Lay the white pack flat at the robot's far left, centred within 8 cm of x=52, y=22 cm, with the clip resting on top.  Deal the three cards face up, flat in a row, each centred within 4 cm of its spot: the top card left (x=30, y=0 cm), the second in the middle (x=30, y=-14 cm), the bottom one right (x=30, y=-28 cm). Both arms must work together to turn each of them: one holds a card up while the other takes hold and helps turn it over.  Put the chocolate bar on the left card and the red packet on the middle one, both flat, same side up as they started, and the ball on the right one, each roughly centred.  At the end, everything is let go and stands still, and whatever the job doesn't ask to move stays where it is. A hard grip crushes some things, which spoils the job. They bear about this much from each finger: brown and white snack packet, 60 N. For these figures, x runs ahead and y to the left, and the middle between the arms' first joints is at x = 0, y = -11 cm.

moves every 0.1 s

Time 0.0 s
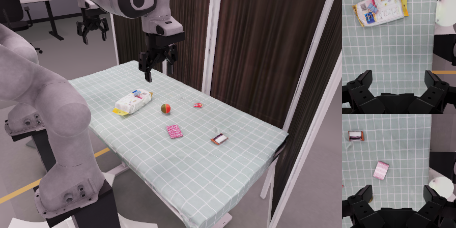C534 R493595438503600500423502436085e398512365 L412596539501600499423500436085e321512462

R497508511501499502500 L505508499499499499500
R494515523503498503500 L509516498498498498500
R493521530503497504500 L513522497498497497500
R494520528503498503500 L513521497498497497500
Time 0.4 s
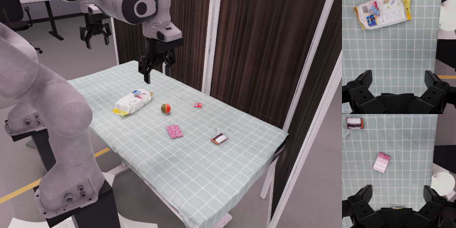C534 R490601446498600504425501434085e403510368 L415603538504600497425501434085e324510465

R494517526503498504500 L512519497498498498500
R493517527503497504500 L512520497498498498500
R493518527503497504500 L513520498498497497500
R494518528504498503500 L512519497498497497500
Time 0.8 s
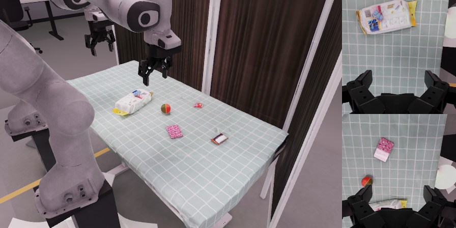C534 R487609457493599508427500431085e411507373 L420611536507600494427501431085e328508469

R494518527504498504500 L511519497498497498500
R494518527503497504500 L513519497498497498500
R494518528503497504500 L513520497497498497500
R494518529503498503500 L512520497497498497500
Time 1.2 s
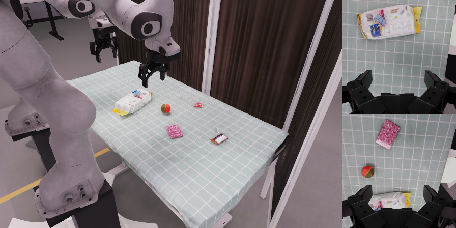C534 R484616469487598512430500429085e420505381 L424619535511599491430501428085e333506474

R493518528503498504500 L511520498498497497500
R493518527503497504500 L512519498498497497500
R494517528504497504500 L512520497498498497500
R494518528504497504500 L512520497498498498500
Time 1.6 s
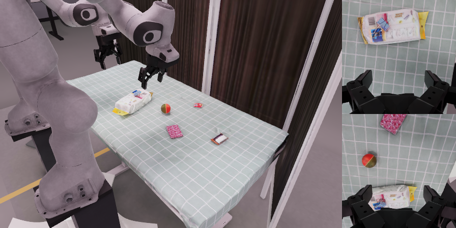C534 R481624480481597516433499426085e428504390 L429627534514598489433501426085e339505479

R493518528504497504500 L512520497498497498500
R494518528503498504500 L512520497498497497500
R494518527503498503500 L511520498498498497500
R493518527503497504500 L510521497498498497500
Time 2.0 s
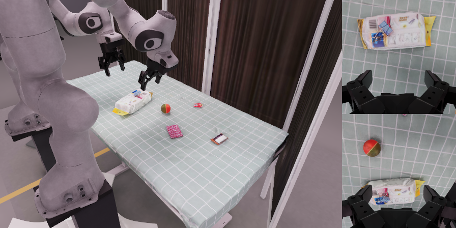C534 R478632491475595520436499423085e435506401 L433636532518597486436501423085e347504485

R493520526504497504500 L510520497498498497500
R493521526504498504500 L510520497497497497500
R493522523503498503500 L509520498497497497500
R492520520503498503500 L509517498498498498500
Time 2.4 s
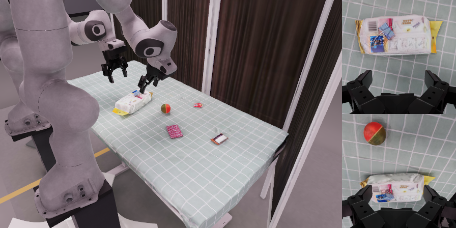C534 R475641500470592523438499421085e441509411 L436644531522596484439500421085e356505490

R495514514502498502500 L507512498
R496512509502499502500 L504508499500499499500
R495511507502499502500 L503506500499499498500
R495512507 L502507499
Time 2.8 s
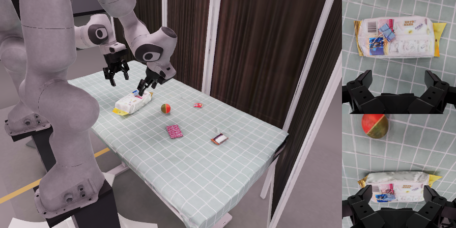C534 R472646504467591525440500420085e444511416 L438648530524596483440500420085e360505492

R497510506501499501500 L503506500
R498506505 L503504501
R498505504501499501500 L502504500
R498506503 L502504500500499499500
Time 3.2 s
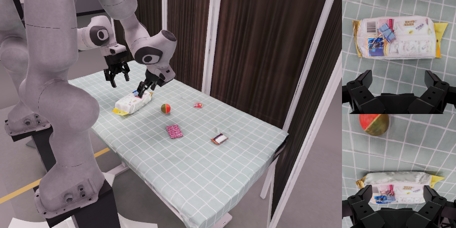C534 R471649505465590525441500419085e445513419 L438649530524596483440500420085e362506492

R498508503501500501500 L502505500
R498508503501500501500 L502505499
R499504502 L502503500
L502501500
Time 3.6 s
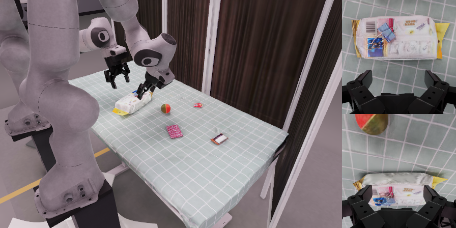C534 R471651506464590526441500419085e446514420 L439651530524595483441501419085e364506493

hold
hold
hold
R497513503 L505514498499499499500
R493527507501499500500 L509527495
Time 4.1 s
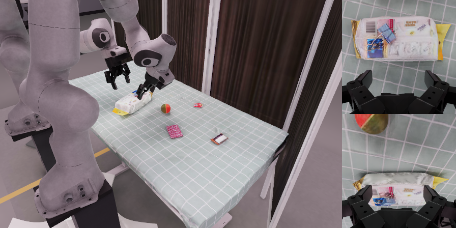C534 R470654507464590526441500419085e447515422 L440654529525595482441500419085e367507494

R494536507 L509535496
R498531506 L507528498
R501517503 L504517501
R498513504 L504514499
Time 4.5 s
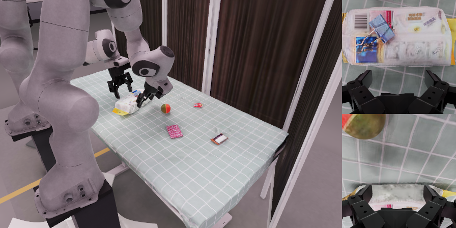C534 R468665508464590526442500419085e452520429 L442665528525595482441500419085e380512498

R495513505 L506513498
R495513505 L506512497
R497510504 L505509499
R498506503 L504505499
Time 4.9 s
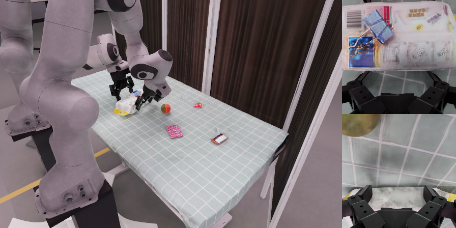C534 R466669510464590526442500419085e453523432 L444669526525595482441500419085e385514499

R497504504 L505503499
R495502505 L505501497
R494501505 L507501496
R493501506 L507501495
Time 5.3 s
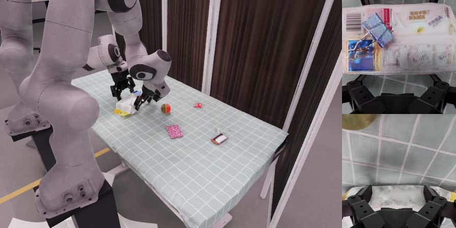C534 R465670511464590526442501419085e453523433 L445670526525595483441501419085e386515500

R493502505 L507501495
R494501505 L507500495
R494500505 L507499495
R494500505 L507499495
R494500505 L507499495
R494500505 L507499495
R494500505 L507499495
R494500505 L507499495
R494500505 L507499495
R494490505 L507488495
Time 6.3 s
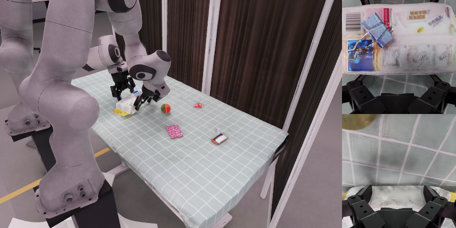C534 R466670511465590526442501419085e452523432 L445670526525595483441501419085e385514499

R494479505 L507478495
R491463508499501502500 L504462499
R487455512499502502500 L501455503498502500500
R483461525500503501500 L497460517499504500500
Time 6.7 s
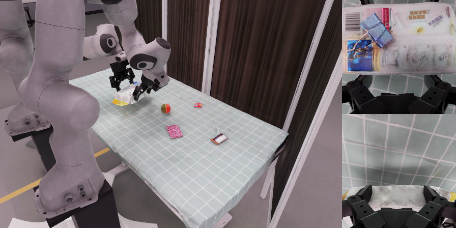C534 R465655514465590527440501420085e448518427 L445655530525595483440502420085e373509496

R480472534500504501500 L495470527498504501500
R479489539499503501500 L493486530498503501500
R482497538499503501500 L496494529499503500500
R485501532 L498498523499503500500
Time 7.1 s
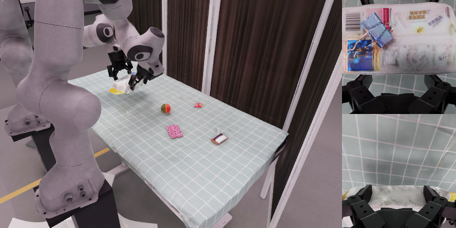C534 R459650527466590528436500423085e445518429 L440650544524595482436501423085e368508498

R484500532500503501500 L497499523499503500500
R483498536500504501500 L496498527498503500500
R483499535 L496498525498503500500
R483500534500503500500 L496499525498503500500
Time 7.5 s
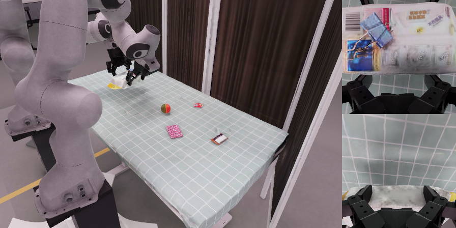C534 R455650539467590529433500426085e445523435 L436650557523595481433501426085e370509503

R485499535501503500500 L497498525499503500500
R484499534501503500500 L496499524
R484500535500503501500 L496499525499503500500
R485500535500503500500 L497499525499504500500
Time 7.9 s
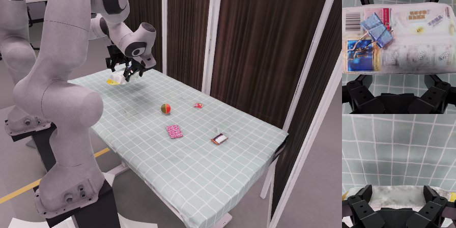C534 R450650551469590531430500428085e444528441 L433650570522596481430502429085e373511508

R485499534500503500500 L496499524498503500500
R484501534500503500500 L495501524498503500500
R484502536500503501500 L496503525498503500500
R486502534500503501500 L497503523498502500500
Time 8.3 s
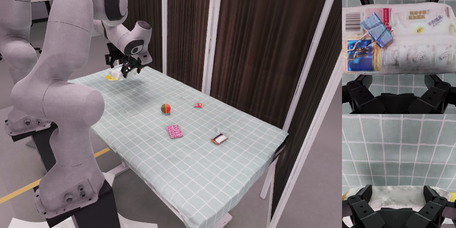C534 R446651564470590532427500431085e442534448 L429651583521596479427501432085e376515514

R486510531501503500500 L498510520498503500500
R487517529501503500500 L498517518498503499500
R488519526501503500500 L499519515498503499500
R491520519 L502521508
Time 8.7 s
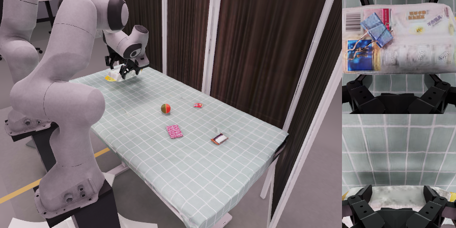C534 R442659573471590533425500434085e441543455 L426658592520596478424501434085e380521522

R495521512501503500500 L505523500498502500500
R495522508 L505524496
R495519508 L504521496
R495510507 L504512494
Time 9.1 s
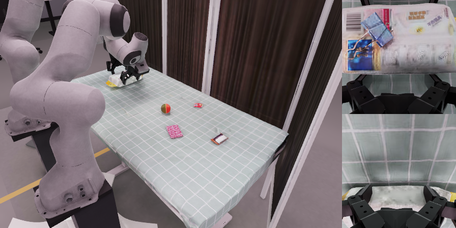C534 R442668573472590533424500435085e441549458 L426667593519596478424500436085e384526526

R496507507 L505509494
R496505507 L505508494
R496504507 L505507494
R497501504 L503503495
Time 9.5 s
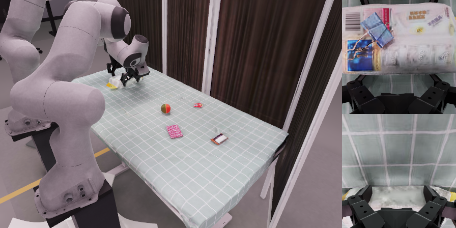C534 R442670574471590533424500435085e441550459 L426670594519596478424500436085e385527528

R499500502 L501501497
R502500498 L498500501
R505500495 L495500504
R507495491 L493495508
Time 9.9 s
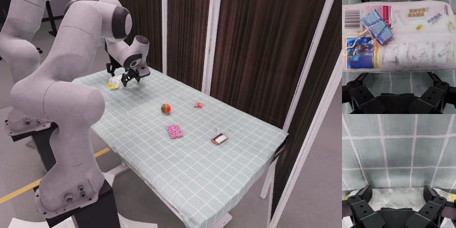C534 R443670572471589534423500436085e442549458 L425670594520595477424500435085e384527528

R508489490 L491490510
R505476492 L494480506
R502467495 L497474502
R502462493499500499500 L498468500
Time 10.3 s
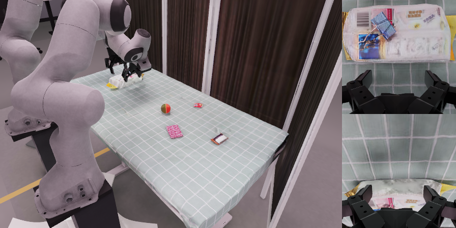C534 R446659570471589535423500436085e443542453 L424661597520595477423500436085e381524527

R506463489498501499500 L497466500
R509470483497502498483 L496464500497500498491
R510475481496502498483 L497463500494500495491
R513483475496503498486 L498466496492500493494
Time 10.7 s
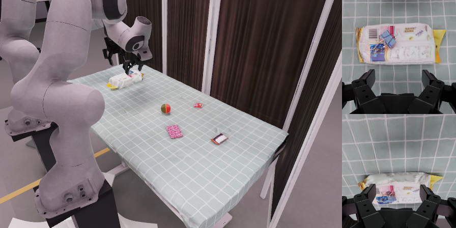C534 R449646564473591532422499438071e441532446 L423646597525593471424501436076e375519522

R515488471497503498495 L501468492491500493500
R516491470497503498500 L504472488492500494500
R515494470497503498500 L506477486493500494500
R515496470497503498500 L507483481494500494500
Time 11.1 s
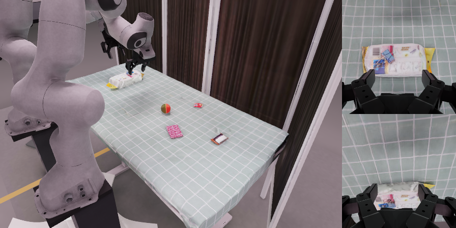C534 R456642552477593530419498442068e440524439 L425635591533586461424500436076e371516520

R516499469497503498500 L507486479494500495500
R517498470497503498500 L508490478494500495500
R517498470497503498500 L508492476493500495500
R516499470497503498500 L508495476494500495500
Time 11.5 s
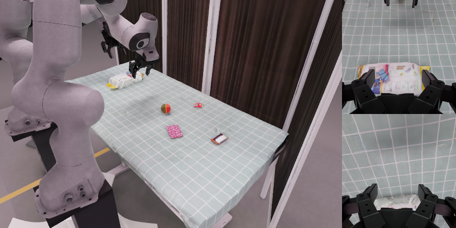C534 R463642539480594527416498445068e440519432 L429631582539579453423500436076e369514518

R516498469497503498500 L508495475494499494500
R516498469497503498500 L509494475494499494500
R516498470497503498500 L507496475494500495500
R517498470497503498500 L509496476494500495500
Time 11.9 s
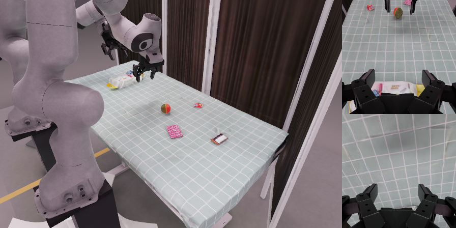C534 R470641527483596524414497449068e440515425 L433629571545571446424500435076e367513515

R516498470497503498500 L509495475494500494500
R515499469497503498500 L508495476494500494500
R516498469497503498500 L508495476494500495500
R517498469497503498500 L509494476494500495500
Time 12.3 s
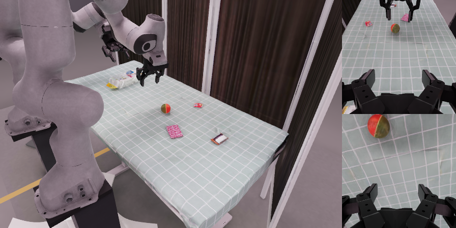C534 R477640514487597520411498454068e440512419 L437628561551562440424500436076e367512514

R516498470497502499500 L509495476494500495500
R515498470497502499500 L508495476494499495500
R516498471498503498500 L508496476494499495500
R516498470497503498500 L509495475494500494500
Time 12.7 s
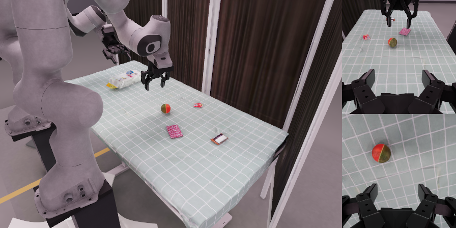C534 R483639501489598517410497457068e439509412 L441626550555552435424500435076e366511512

R516498470497503498500 L509495475494500494500
R516498471497503498500 L509495476494500495500
R516498470497503498500 L509495476494500495500
R516498469497503499500 L509495476494500495500
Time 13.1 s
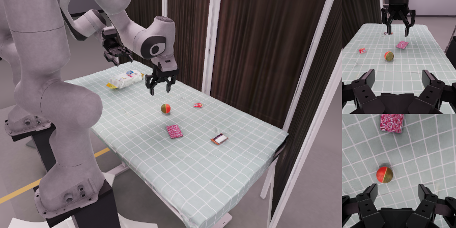C534 R490639489492599513408498462068e439507406 L445624540559541431424500435076e367511511

R516498470497503499500 L509495476494500495500
R516498470497503498500 L509495475494500494500
R515498470497503498500 L509495476494499494500
R515499470497503498500 L509496476494499495500
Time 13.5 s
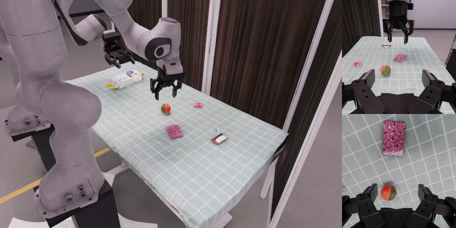C534 R497638476495599510406498466068e438506400 L449622529562530428424500435076e368511511

R517500469497502498500 L508496476494500495500
R516505470497502498500 L510495476494500495500
R515509472497503499500 L509495476494500495500
R513518477497503498500 L509496476494500494500
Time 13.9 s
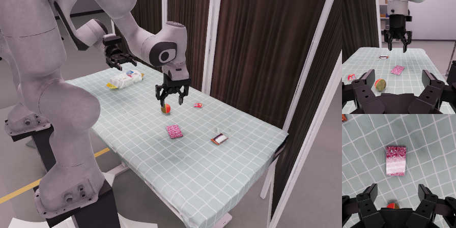C534 R503640464497600506405499470068e439506398 L453620519564518425424500435076e369511510

R512524481497503498500 L509496476494500494500
R507530488498503498500 L509497477494500495500
R505528494498502498500 L508496479495500496500
R503520498 L506497486497500497500
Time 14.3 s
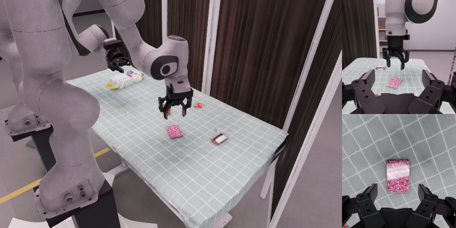C534 R506652459499600502404500473068e444508404 L457618510564508424424500435076e372512510

R501515500499501499500 L504498490497499498500
R501513501 L503498492497500498500
R500514501499501500500 L502499491498500498500
R500512501 L503499494499500498500
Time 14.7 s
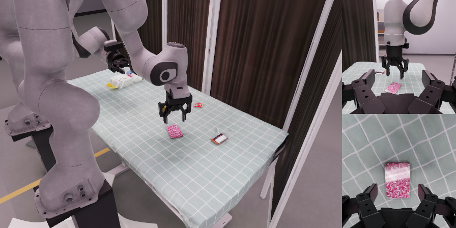C534 R506657459500600501403500474068e447510409 L458617506565504424424500435076e373512511

R501508502 L502499495
R501507501 L501499495498500499500
R501508501 L501499495
R501508501 L502499495498500499500
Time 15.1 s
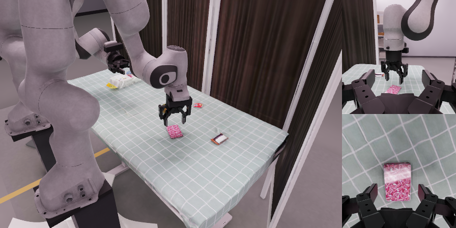C534 R506660459500600501403500475068e448511412 L459617504565502424424500435076e373513511

R501507501 L502499495
R501505501 L501499497
R501502501
hold
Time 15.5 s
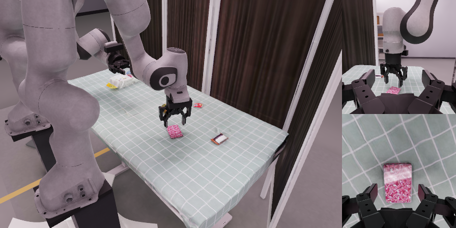C534 R506662459500600501403500475068e449512414 L459617503565501424424500435076e374513511

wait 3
R499509504
R498515508500498499500
R499518509
R500514506
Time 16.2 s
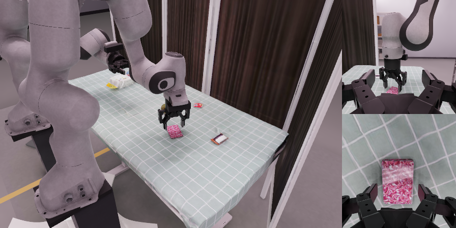C534 R505667462500600501404501473068e452515418 L459617503565501424424500435076e373513510

R500509503500499500500
R500508502
R500506501
R501506501
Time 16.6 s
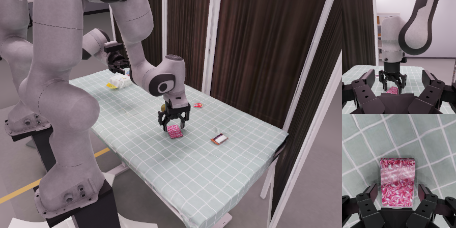C534 R505670462500600501404501472068e453516420 L459617503565501424424500435076e373513510

R501506501
R501506501
R500506501
R500505500
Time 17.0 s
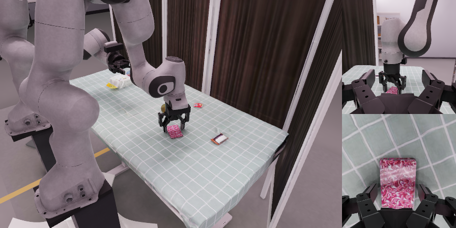C534 R505672462500600501404500472068e454517421 L459617503565501424424500435076e373513510

R501505500
R501505500
R500505500
R500505500
R500505500
R500505500
R500505500
R500505500
R500505500
R500505500
R500492500
R500480500
